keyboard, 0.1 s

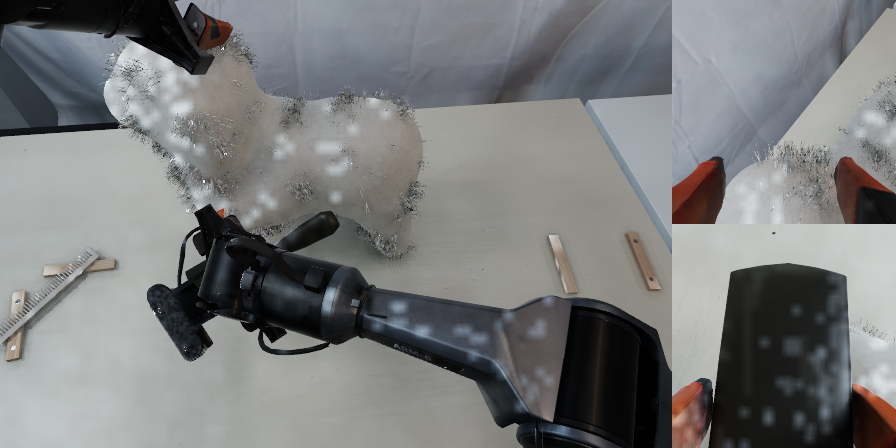R -103 535 287, -17 86 48, -52 -49 70, 68. L -134 294 461, 45 54 71, 70 29 -66, 59. Camera 701, 3 83 56, 100 -3 0

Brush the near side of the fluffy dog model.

R> a8 r8 w6 i4 q4 l3 x40
